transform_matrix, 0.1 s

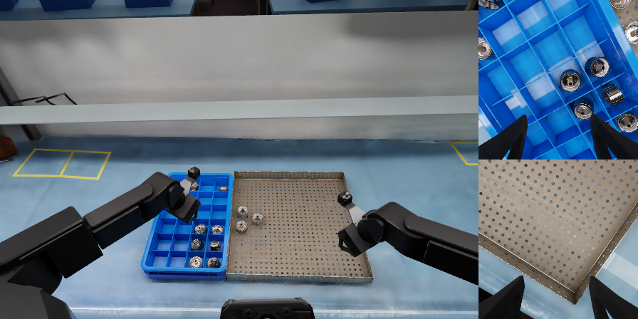R 414 -254 140, 29 16 -94, 50 -86 1, 60. L 523 193 131, 27 -15 -95, -53 -85 -2, 59. Camera -20 20 843, 73 2 -68, 0 -100 -3
right matrix: 0.812 0.505 0.293 0.414 0.477 -0.863 0.165 -0.254 0.336 0.006 -0.942 0.140; gripper: 0.060
left matrix: 0.804 -0.532 0.267 0.523 -0.511 -0.846 -0.149 0.193 0.305 -0.016 -0.952 0.131; gripper: 0.059

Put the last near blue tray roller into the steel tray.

right matrix: 0.813 0.504 0.293 0.414 0.476 -0.864 0.163 -0.254 0.336 0.007 -0.942 0.140
left matrix: 0.825 -0.495 0.273 0.503 -0.470 -0.869 -0.154 0.258 0.313 -0.001 -0.950 0.132; gripper: 0.060
